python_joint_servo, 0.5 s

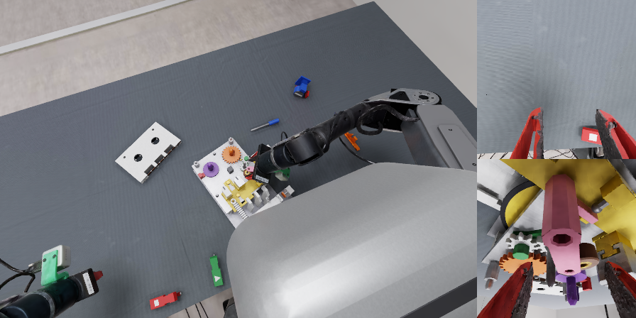R joints 21 145 -48 -43 -71 -133, 377 -53 99, 28 40 -87, -81 58 1, 51. L joints -34 84 -34 14 71 -51, 258 408 176, 24 -10 -97, -3 -99 10, 36. Camera 169 76 773, 34 -15 -93, -40 -91 0
right.servo_j([0.358, 2.539, -0.835, -0.742, -1.246, -2.327])
right.gripper.move(0.051)
left.servo_j([-0.600, 1.458, -0.593, 0.242, 1.239, -0.883])
left.gripper.move(0.036)

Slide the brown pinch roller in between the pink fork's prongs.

right.servo_j([0.344, 2.539, -0.839, -0.753, -1.244, -2.333])
right.gripper.move(0.026)
left.gripper.move(0.037)
